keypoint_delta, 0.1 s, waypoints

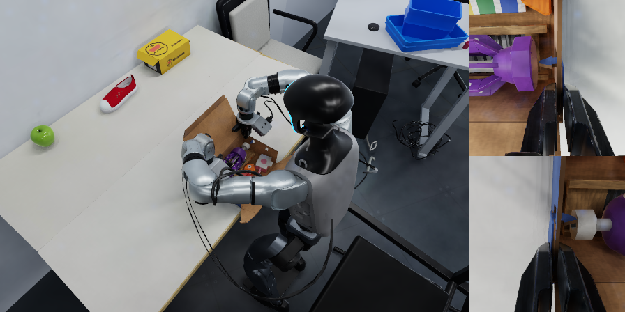R 46 896 746, 5 100 -4, -58 0 -81, 5. L -81 895 564, 3 100 -3, -60 -1 -80, 5. Camera 958, 0 81 59, 100 0 0

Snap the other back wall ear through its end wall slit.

R497498501495500499500500506 L500498502502500505497500498
